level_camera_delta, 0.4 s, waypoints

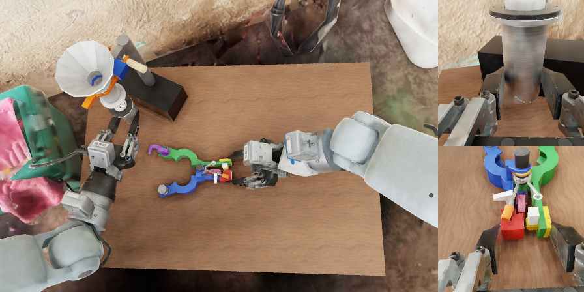R -73 854 178, -79 62 -1, -1 -1 100, 46. L -279 805 294, 23 17 96, 97 1 -23, 34. Camera 967, -11 96 26, 99 11 0

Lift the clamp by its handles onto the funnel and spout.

R501500500499500499480 L500500500500500500487
